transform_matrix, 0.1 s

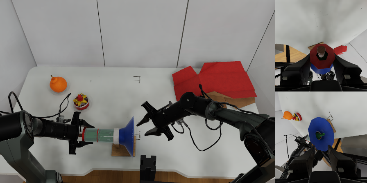R 218 -7 178, 1 67 -74, -55 -62 -56, 40. L 231 213 90, 25 -67 -70, 93 -3 36, 56. Camera -235 9 980, 62 1 -79, 2 -100 0
right matrix: 0.837 -0.548 0.007 0.218 -0.410 -0.618 0.671 -0.007 -0.363 -0.564 -0.742 0.178; gripper: 0.040
left matrix: 0.264 0.931 0.253 0.231 0.739 -0.027 -0.673 0.213 -0.620 0.365 -0.695 0.090; gripper: 0.056

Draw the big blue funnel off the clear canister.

right matrix: 0.937 -0.348 0.012 0.223 -0.276 -0.721 0.635 -0.001 -0.213 -0.599 -0.772 0.181
left gripper: 0.015
